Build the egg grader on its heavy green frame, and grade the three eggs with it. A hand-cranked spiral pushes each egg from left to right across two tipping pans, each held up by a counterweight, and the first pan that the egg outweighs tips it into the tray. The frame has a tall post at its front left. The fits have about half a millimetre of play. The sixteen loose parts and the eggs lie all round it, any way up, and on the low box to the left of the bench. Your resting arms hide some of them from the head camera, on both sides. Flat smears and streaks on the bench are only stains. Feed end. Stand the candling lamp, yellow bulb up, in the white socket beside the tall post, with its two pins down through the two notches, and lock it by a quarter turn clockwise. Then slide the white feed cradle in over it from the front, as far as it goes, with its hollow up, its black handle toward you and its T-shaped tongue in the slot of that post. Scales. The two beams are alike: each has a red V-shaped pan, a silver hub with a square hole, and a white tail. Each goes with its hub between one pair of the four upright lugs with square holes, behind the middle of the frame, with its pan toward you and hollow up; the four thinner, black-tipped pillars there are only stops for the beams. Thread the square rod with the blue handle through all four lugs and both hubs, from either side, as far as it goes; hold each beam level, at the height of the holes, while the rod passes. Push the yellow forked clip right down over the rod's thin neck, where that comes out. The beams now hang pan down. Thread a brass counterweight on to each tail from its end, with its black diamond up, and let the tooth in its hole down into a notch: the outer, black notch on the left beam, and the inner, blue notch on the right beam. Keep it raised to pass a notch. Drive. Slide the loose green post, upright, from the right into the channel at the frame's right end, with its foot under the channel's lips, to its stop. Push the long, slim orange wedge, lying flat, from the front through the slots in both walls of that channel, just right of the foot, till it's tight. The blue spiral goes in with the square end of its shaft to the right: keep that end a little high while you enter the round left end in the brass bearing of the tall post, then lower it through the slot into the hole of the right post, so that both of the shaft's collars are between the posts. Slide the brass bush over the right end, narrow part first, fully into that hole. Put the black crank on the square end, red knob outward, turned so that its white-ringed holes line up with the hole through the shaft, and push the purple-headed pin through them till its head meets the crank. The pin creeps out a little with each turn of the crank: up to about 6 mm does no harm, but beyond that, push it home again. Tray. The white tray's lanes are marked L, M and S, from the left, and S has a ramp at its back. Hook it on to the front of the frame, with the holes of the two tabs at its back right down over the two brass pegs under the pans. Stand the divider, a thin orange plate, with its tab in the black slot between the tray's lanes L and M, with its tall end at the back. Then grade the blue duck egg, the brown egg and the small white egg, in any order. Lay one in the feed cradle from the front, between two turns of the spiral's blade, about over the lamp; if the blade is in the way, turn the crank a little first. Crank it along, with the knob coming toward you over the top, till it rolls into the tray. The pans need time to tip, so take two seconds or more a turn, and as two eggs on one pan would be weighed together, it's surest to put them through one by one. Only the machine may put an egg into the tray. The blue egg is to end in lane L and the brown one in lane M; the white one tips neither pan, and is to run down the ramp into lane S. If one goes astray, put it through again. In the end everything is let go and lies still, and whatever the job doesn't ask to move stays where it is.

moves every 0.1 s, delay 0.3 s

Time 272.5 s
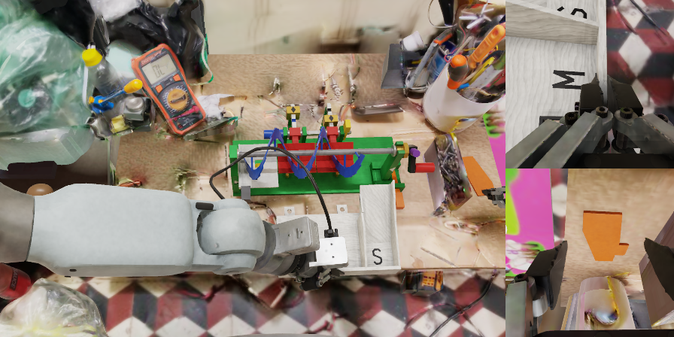C564 R618700335492586550401500484062e576637221 L538703294565576501502500400006e412598284

L502499499
L502499499
L502499499
L502499499
L502499499
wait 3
L500500502
L499501505500500502495
L498501507
L499501508
L498503508
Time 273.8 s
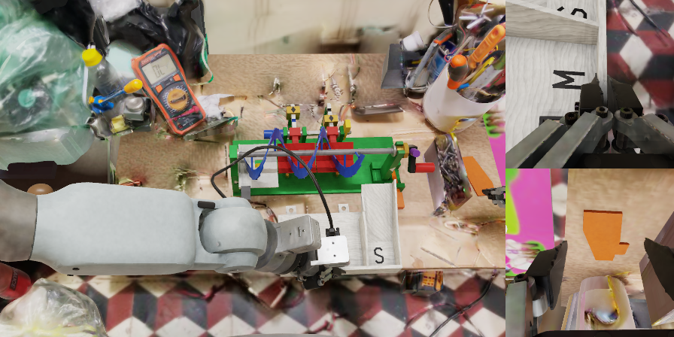C564 R618700335492586550401500484062e576637221 L538703295564577501502500400006e413598284

L499502507
L499501508
L499501508
L499502508
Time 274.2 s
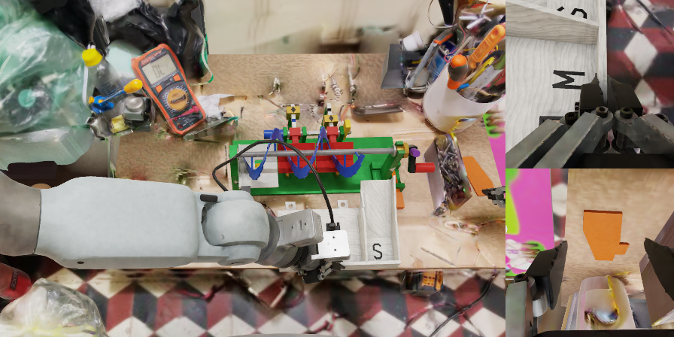C564 R618700335492586550401500484062e576637221 L538704297564577501502500400006e414598285

L499501508
L499501508
L499500508
L498501508
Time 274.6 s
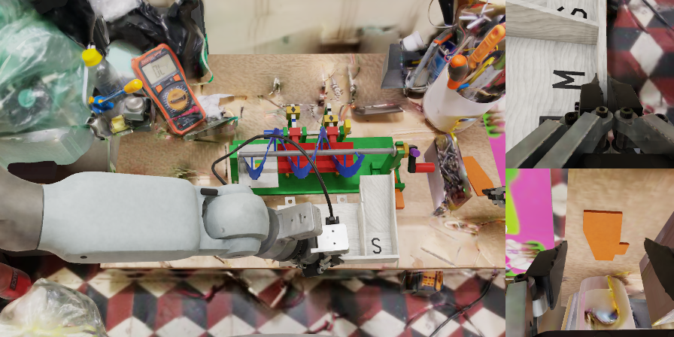C564 R618700335492586550401500484062e576637221 L538704300564577501502500400006e415598286

L499501508
L499501507
L499500508
L499500508
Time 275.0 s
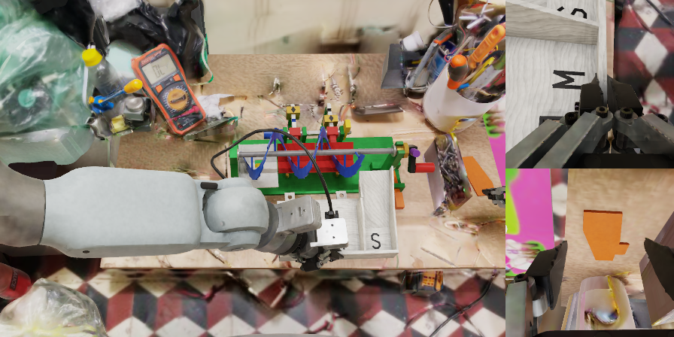C564 R618700335492586550401500484062e576637221 L538704302564577501502500400006e415597286

L499501508
L499501508
L498501508
L498500508
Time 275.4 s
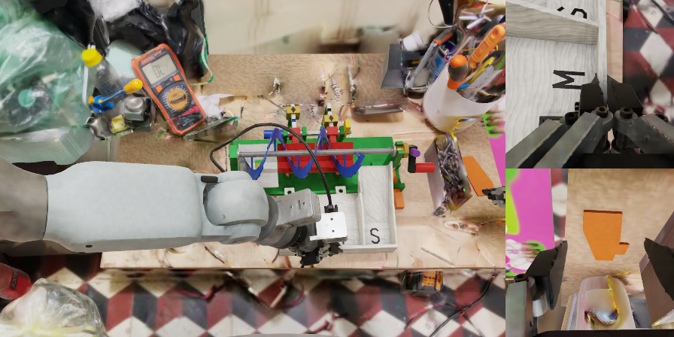C564 R618700335492586550401500484062e576637221 L538704305564577501502500400006e416597287

L499501508
L499501508
L499500508
L499500508
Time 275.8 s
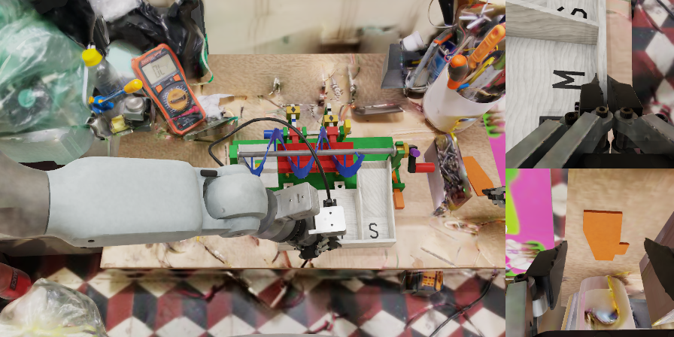C564 R618700335492586550401500484062e576637221 L538704307564577501502500400006e416596288

L499500508
L499501508
L498501508
L499501508
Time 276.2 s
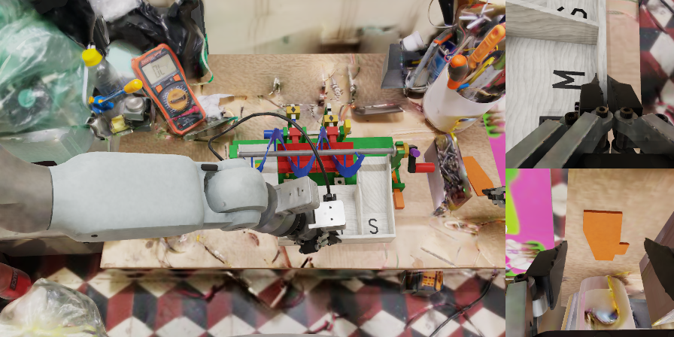C564 R618700335492586550401500484062e576637221 L538704309564577501502500400006e417596288

L499500508
L499500508
L499501508
L499501508
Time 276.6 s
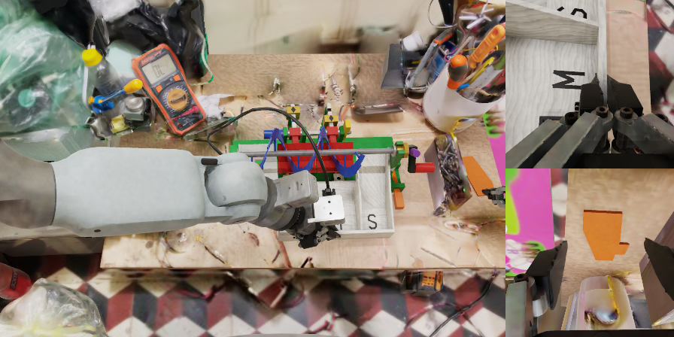C564 R618700335492586550401500484062e576637221 L538704312564577501502500400006e418596289

L498501506
L498502504
L498502502
L499502501
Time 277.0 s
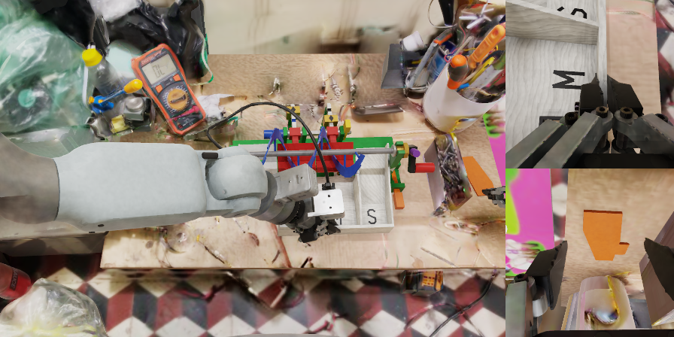C564 R618700335492586550401500484062e576637221 L538704314564577501502500400006e419596289

hold
hold
L498502500
L498502500
